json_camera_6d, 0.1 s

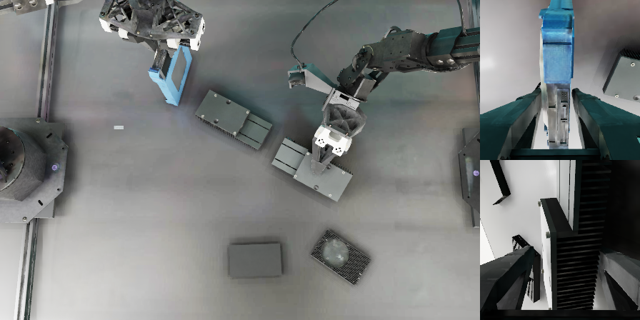R 145 5 758, -35 80 49, 34 -37 86, 42. L -131 -192 715, 4 23 97, 97 24 -9, 21. Camera 784, -4 -23 -97
{"right": {"position": [0.145, 0.005, 0.758], "rotation": [-0.872, -0.468, 0.142, 0.341, -0.375, 0.862], "gripper": 0.042}, "left": {"position": [-0.131, -0.192, 0.715], "rotation": [0.250, -0.944, 0.215, 0.968, 0.235, -0.091], "gripper": 0.021}}

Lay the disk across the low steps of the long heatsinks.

{"right": {"position": [0.143, -0.007, 0.755], "rotation": [-0.872, -0.475, 0.114, 0.336, -0.414, 0.846], "gripper": 0.048}, "left": {"position": [-0.131, -0.192, 0.715], "rotation": [0.250, -0.944, 0.215, 0.968, 0.235, -0.091], "gripper": 0.000}}
